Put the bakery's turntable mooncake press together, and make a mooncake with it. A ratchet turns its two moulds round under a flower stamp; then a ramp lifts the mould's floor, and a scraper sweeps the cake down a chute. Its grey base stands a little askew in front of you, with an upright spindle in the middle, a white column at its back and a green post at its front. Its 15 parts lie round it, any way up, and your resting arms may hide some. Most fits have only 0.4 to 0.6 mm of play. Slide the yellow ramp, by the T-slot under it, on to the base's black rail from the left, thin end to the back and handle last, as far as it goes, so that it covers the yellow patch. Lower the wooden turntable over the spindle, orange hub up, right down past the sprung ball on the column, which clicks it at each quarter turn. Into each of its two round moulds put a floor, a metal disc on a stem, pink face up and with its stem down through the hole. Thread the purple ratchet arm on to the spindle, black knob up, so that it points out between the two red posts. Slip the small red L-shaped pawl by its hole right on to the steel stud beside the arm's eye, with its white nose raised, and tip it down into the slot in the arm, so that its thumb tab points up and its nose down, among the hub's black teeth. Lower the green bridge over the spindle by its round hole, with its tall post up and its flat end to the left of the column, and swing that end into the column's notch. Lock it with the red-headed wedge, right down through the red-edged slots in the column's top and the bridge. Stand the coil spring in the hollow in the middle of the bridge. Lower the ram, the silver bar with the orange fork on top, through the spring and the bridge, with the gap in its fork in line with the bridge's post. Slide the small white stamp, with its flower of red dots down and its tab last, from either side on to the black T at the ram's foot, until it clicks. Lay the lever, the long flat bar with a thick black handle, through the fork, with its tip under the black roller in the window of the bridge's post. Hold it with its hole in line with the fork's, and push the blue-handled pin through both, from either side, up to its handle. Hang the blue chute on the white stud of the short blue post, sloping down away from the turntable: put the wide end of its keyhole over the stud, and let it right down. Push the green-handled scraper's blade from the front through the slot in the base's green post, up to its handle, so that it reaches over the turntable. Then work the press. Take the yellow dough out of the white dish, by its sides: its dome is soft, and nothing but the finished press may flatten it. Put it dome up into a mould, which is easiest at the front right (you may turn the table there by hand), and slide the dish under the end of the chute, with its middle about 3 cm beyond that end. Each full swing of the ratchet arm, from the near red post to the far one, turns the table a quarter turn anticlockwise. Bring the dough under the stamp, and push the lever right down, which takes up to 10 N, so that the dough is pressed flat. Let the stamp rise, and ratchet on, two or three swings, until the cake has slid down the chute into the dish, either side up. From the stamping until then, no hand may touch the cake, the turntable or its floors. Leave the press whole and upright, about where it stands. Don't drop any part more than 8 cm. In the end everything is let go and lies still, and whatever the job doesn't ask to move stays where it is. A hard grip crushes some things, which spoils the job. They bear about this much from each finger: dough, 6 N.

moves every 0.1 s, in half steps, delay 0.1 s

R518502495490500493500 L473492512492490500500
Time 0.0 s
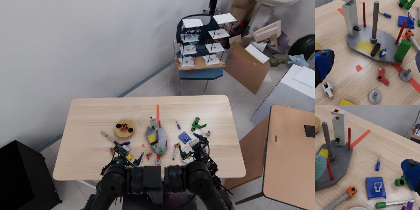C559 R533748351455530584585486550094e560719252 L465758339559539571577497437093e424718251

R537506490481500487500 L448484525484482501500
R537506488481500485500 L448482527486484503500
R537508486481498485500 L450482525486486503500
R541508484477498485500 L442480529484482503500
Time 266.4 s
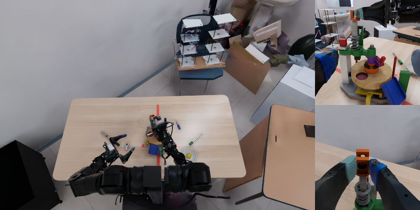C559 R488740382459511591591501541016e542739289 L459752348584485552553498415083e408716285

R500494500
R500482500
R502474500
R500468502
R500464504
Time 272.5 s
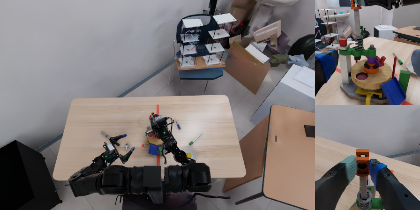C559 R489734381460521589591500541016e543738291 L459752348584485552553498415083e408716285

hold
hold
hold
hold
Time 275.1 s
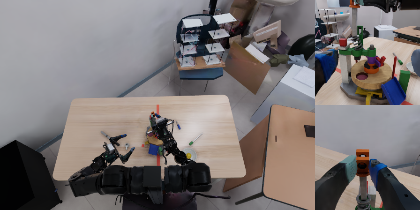C559 R489732382459510591591500542016e543738290 L459752348584485552553498415083e408716285

R500516500
R502510500
R502500500
R502490498494500498490
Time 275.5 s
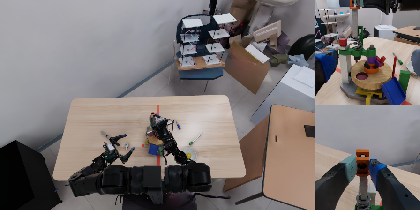C559 R489734382459513590591500542016e543738290 L459752348584485552553498415083e408716285

R502480498494502498490
R502474500
R500480502
R500486502
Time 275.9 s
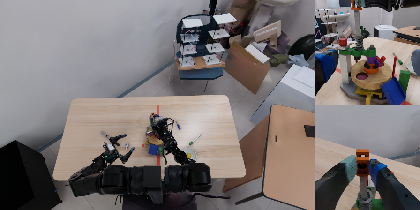C559 R489734381460519589591501541016e543738290 L459752348584485552553498415083e408716285

R500488502
R500488502
R500488502
R500490502
R500492502
R500496500
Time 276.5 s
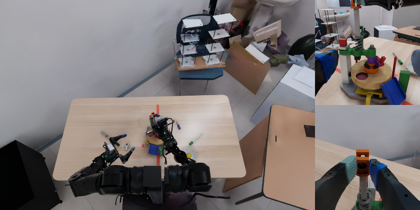C559 R489733381460518590591500541016e543738291 L459752348584485552553498415083e408716285

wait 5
R498500498500498500490
hold
hold
hold
hold
R500496500504498502490
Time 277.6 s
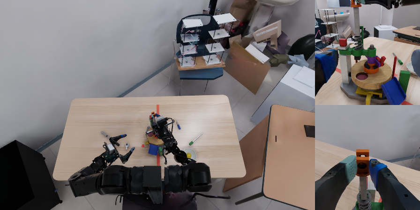C559 R489732381460517590591500541016e544738291 L459752348584485552553498415083e408716285

R500488498506498504490
R502494500
hold
hold
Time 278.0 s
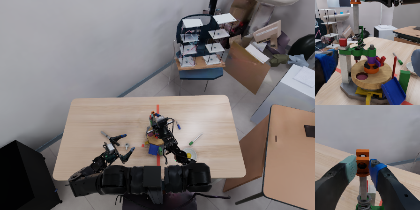C559 R489731381459514590591500542016e544738291 L459752348584485552553498415083e408716285

hold
hold
hold
hold
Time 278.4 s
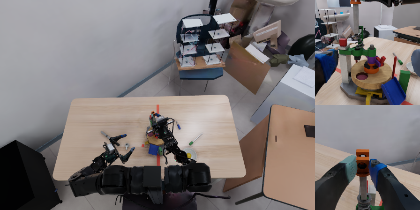C559 R489730381459514590591500542016e544738291 L459752348584485552553498415083e408716285

hold
hold
hold
hold
hold
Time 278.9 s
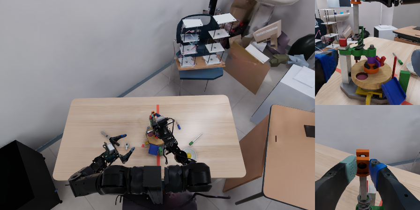C559 R489731381459514590591501542016e544738291 L459752348584485552553498415083e408716285

hold
hold
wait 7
R498504500
R498510500
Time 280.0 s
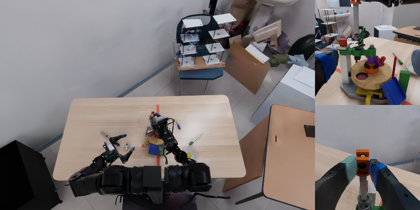C559 R489730381459513590591501542016e544738290 L459752348584485552553498415083e408716285

R498516498
R496514498498498498490
R496514498
R498516500
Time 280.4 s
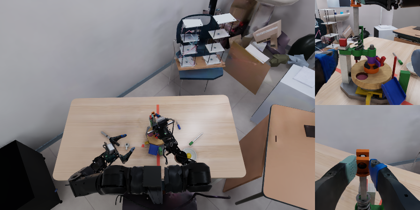C559 R489732381459513590591500542016e544738290 L459752348584485552553498415083e408716285

R498516500
R498520498
R498526498
R498528498
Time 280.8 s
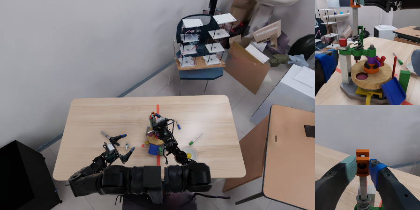C559 R489732382458510590591499542016e544738290 L459752348584485552553498415083e408716285

R498532496492500498490
R500500500500500500490
R500500500
R500504500
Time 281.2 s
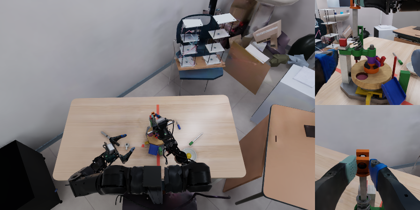C559 R489733382458509590591500542016e544738290 L459752348584485552553498415083e408716285

R500510500
R500510500
R500504500
R502498500494502498490
R502492500492502498490
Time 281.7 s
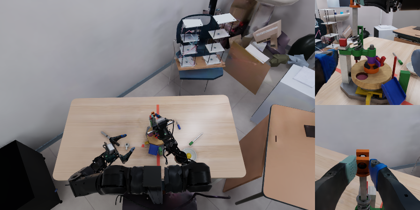C559 R489733381458511590591500542016e544738290 L459752348584485552553498415083e408716285

R500480500494502498490
R500478502
R500484502
R500492502
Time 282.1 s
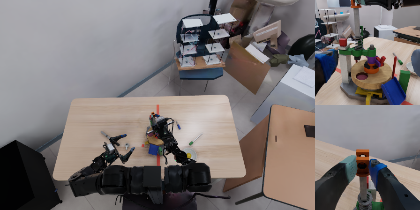C559 R489733381459516590591501542016e544738290 L459752348584485552553498415083e408716285

R500492502
R502492502
R502492502
R500494500
hold
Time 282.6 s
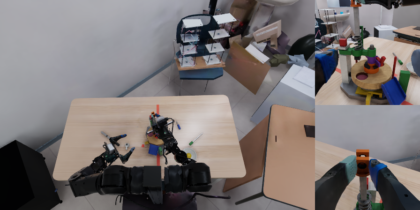C559 R489732381459516590591501542016e544738290 L459752348584485552553498415083e408716285

hold
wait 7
R500498500
R500498500502498500490
hold
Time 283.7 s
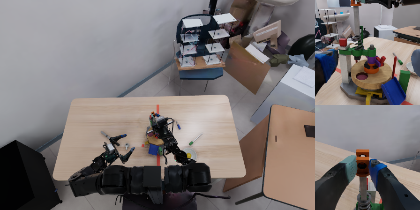C559 R489732381459515590591500541016e544738291 L459752348584485552553498415083e408716285

hold
hold
hold
hold
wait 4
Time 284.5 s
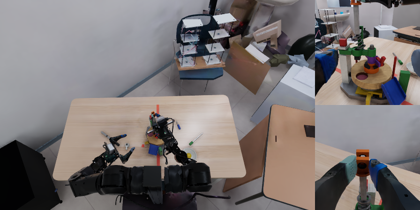C559 R489731381458514590591500542016e544738291 L459752348584485552553498415083e408716285

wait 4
R498506500
R498512500
R498516498
R498514496500500502490
R498518496
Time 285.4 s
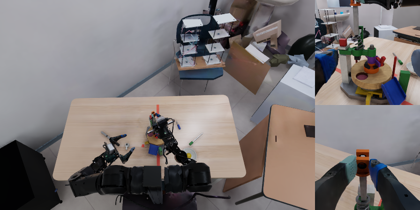C559 R489732382459512590591499542016e544738290 L459752348584485552553498415083e408716285

R498524496
R496522496
R496524496
R496530496
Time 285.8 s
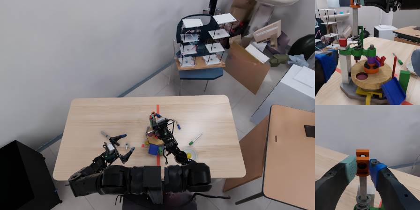C559 R489733382459511590591499542016e544738290 L459752348584485552553498415083e408716285

R496526496
R498528496
R498534494494500498490
R498534494492500498490
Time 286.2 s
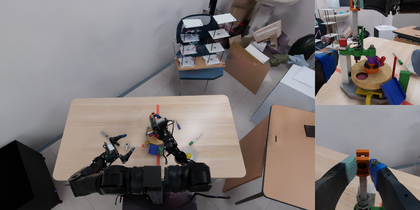C559 R489734382458509590591499542016e543738290 L459752348584485552553498415083e408716285

R500500500500500500490
R500500500
R500508498
R500514498
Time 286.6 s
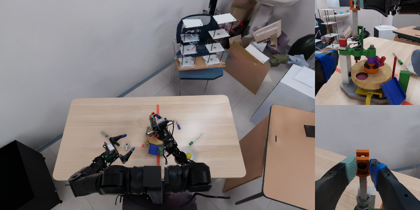C559 R489734382458507591591499542016e543738289 L459752348584485552553498415083e408716285

R498512498
R498512498
R500510498
R500508496494500498490
R500506494494500498490
R500502494
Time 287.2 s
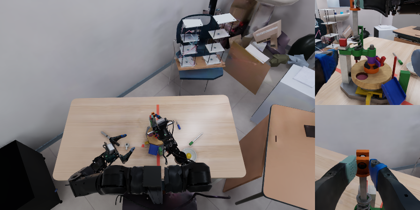C559 R489734382458508590591499542016e543738289 L459752348584485552553498415083e408716285

R500498492
R500492492
R500492494
R500496496
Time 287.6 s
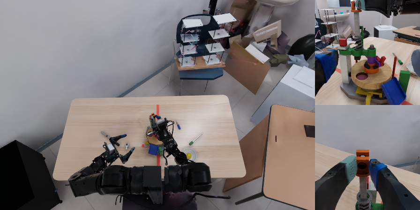C559 R489735381458511590591500542016e544738289 L459752348584485552553498415083e408716285

R502496498
hold
hold
hold
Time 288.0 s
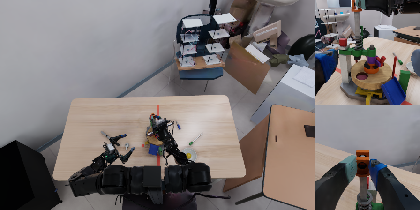C559 R489735380458510590590500543016e544738289 L459752348584485552553498415083e408716285

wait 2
R500502500
R500506500
R500508500
R500510498
R500510498
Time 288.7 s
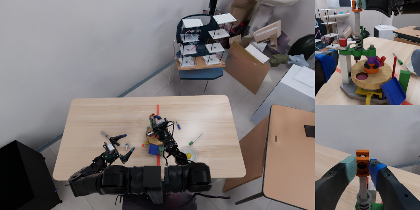C559 R489735380458510590591500542016e544738288 L459752348584485552553498415083e408716285

R500510498
R500510500
R500510500
R500508500
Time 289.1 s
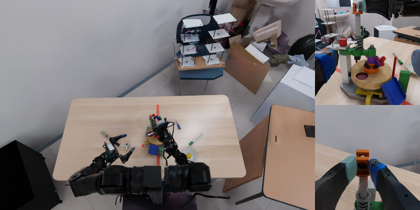C559 R489736380458510590591500542016e544738288 L459752348584485552553498415083e408716285

R498504498
hold
hold
hold
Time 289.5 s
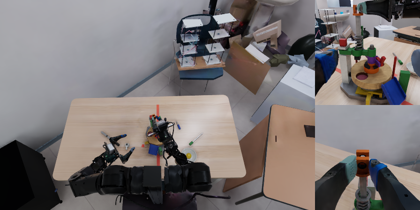C559 R489737380458510590591500542016e544738288 L459752348584485552553498415083e408716285

hold
R498502500
R498506500
R498508500
R498508500
R498506500
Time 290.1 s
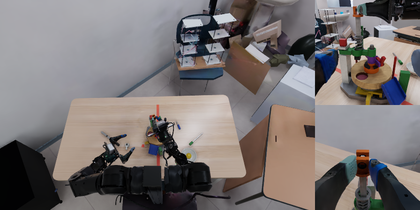C559 R489738380458510590591499542016e544738288 L459752348584485552553498415083e408716285

R498506500
R496506500
R496506500
R496504500
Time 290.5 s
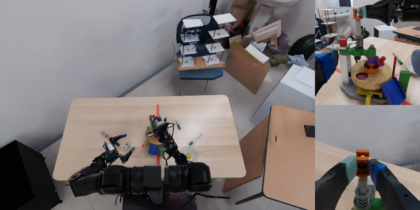C559 R489739380458510590591499542016e544738288 L459752348584485552553498415083e408716285

hold
hold
hold
R498500502
R498500504
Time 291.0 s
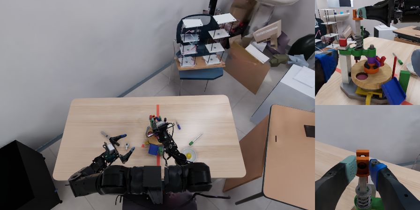C559 R489740380458510590591499542016e544738288 L459752348584485552553498415083e408716285

R498498506
R498498506
R498498508498500502490
R497498510
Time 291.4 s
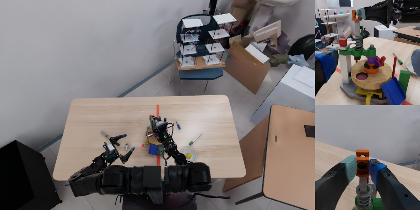C559 R488740381458510590591500542016e543739288 L459752348584485552553498415083e408716285

R498496508
R500496504
R500496504
R500498504
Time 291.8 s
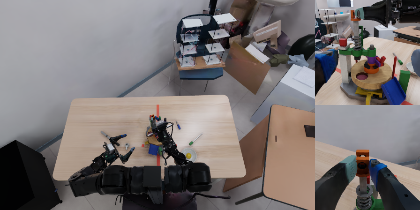C559 R488740381458511590591501542016e543739289 L459752348584485552553498415083e408716285

hold
hold
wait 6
R502500500
R504500500
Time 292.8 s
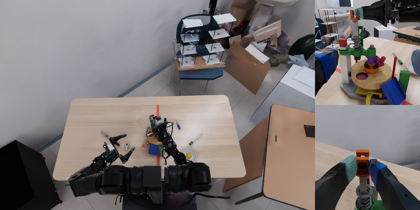C559 R488740382458511590591501542016e542739289 L459752348584485552553498415083e408716285

R504500502
R504500502
R504500502
hold
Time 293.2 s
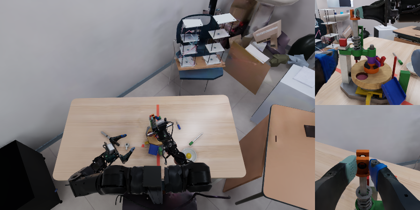C559 R488740382458511590591501542016e542739289 L459752348584485552553498415083e408716285

hold
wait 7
R500502498502500500490
R500502496
R500506496
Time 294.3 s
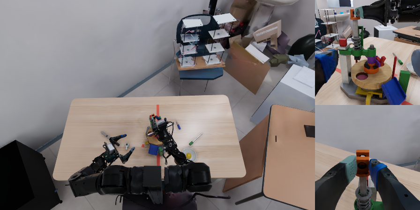C559 R489740382458510590591501542016e543739289 L459752348584485552553498415083e408716285

R500504496
R500504496
R500504498
R500504498
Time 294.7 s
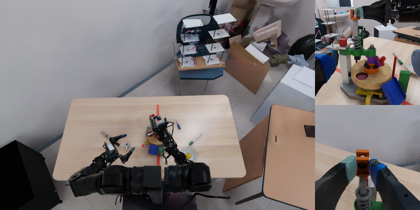C559 R489740382458509590591501543016e543739289 L459752348584485552553498415083e408716285

R500504498
hold
hold
hold
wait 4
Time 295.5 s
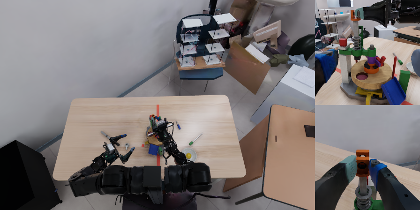C559 R489740382458510590591501542016e543739289 L459752348584485552553498415083e408716285

hold
R500498498
R502500498
R502502496
R502500496
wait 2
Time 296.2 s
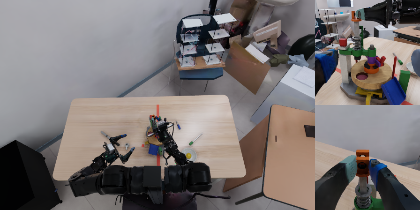C559 R489741381458510590590501543016e543739288 L459752348584485552553498415083e408716285

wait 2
R500504500
R500506500
R500510500
R498512502
R498516502
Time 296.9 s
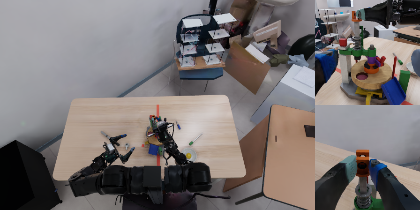C559 R489741381457509590590500543016e543739288 L459752348584485552553498415083e408716285

R500520502
R500514502
R500514502
R500516500
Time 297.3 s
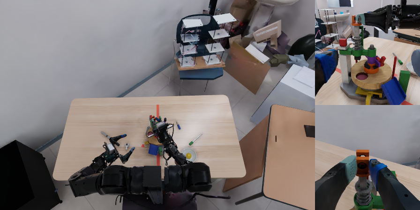C559 R489743381457509590590500543016e543739288 L459752348584485552553498415083e408716285

R500516500
R500520502
R500524500
R500500500500500500490
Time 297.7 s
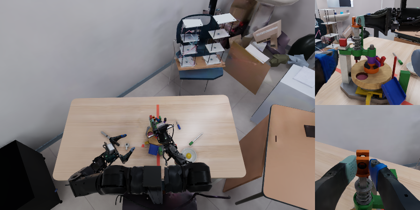C559 R489745381457507590590500543016e542739288 L459752348584485552553498415083e408716285

R500500500
hold
hold
hold
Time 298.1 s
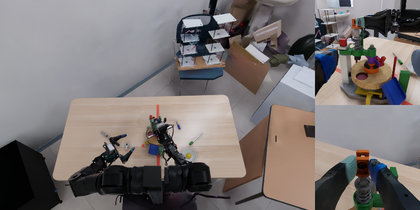C559 R489745381457508590590501543016e542739288 L459752348584485552553498415083e408716285

R500504500
R500510500
R498514500
R498518502
R500524502
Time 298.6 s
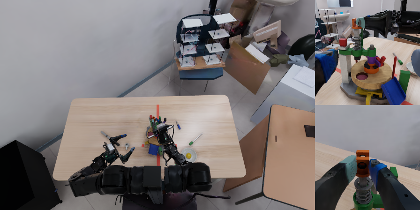C559 R489745381457505590590500543016e542739288 L459752348584485552553498415083e408716285

R500526502494500498490
R500524502
R500520502
R500520502
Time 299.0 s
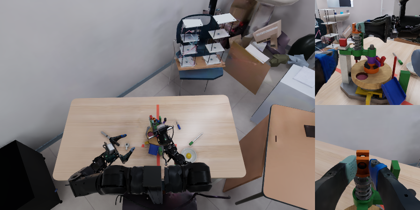C559 R489748381457506590590500543016e541739288 L459752348584485552553498415083e408716285

R500524502
R498518502
R498510502
R500508502
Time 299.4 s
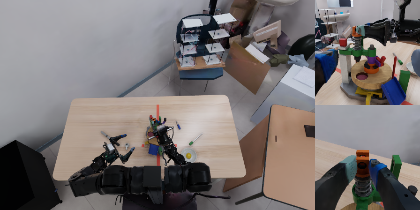C559 R489751381457506590590500543016e541739288 L459752348584485552553498415083e408716285

R500506502
R500504502
hold
hold
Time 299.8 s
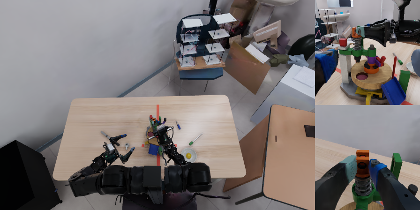C559 R489751381457507590590501543016e541739289 L459752348584485552553498415083e408716285

hold
R500502500498500500515
R500502500498500500515
R500498500502500500511
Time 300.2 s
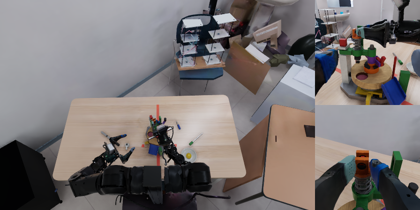C559 R489752381457509590590501543023e541739289 L459752348584485552553498415083e408716285

R498494500
R498496500
R498496500
hold
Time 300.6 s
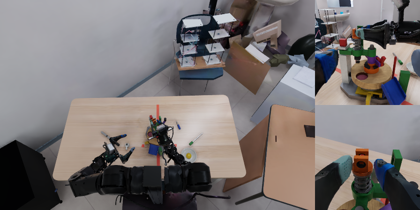C559 R489753381457508590590501543029e541739288 L459752348584485552553498415083e407715285

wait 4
R512498473 L494516502490492507495
R525498447 L488534501479482513495
R542508436500492500512 L490534497479482513491
R554518437500486500512 L494528496481486511494
R561520441502484500506 L492522500483486509500
